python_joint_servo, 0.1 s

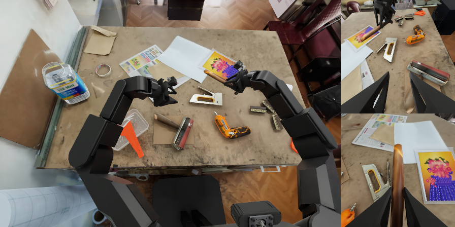R joints -65 34 55 -69 -70 23 57, 727 -155 110, 45 56 -70, 76 -65 -3, 25. L joints 74 -39 -64 68 87 -63 -55, 620 127 170, 3 -80 -60, -100 -1 -3, 42. Torso joints 20. Base. Camera 292 190 765, 39 -6 -92, -7 -100 4
right.servo_j([-1.143, 0.596, 0.956, -1.205, -1.225, 0.395, 0.998])
right.gripper.move(0.025)
left.servo_j([1.291, -0.677, -1.122, 1.195, 1.526, -1.101, -0.953])
left.gripper.move(0.042)
torso.move(0.020)
base.move(0.000, 0.000, 0.000)

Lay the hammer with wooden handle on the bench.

right.servo_j([-1.122, 0.597, 0.906, -1.193, -1.166, 0.298, 1.006])
right.gripper.move(0.000)
left.servo_j([1.291, -0.678, -1.122, 1.194, 1.526, -1.101, -0.953])
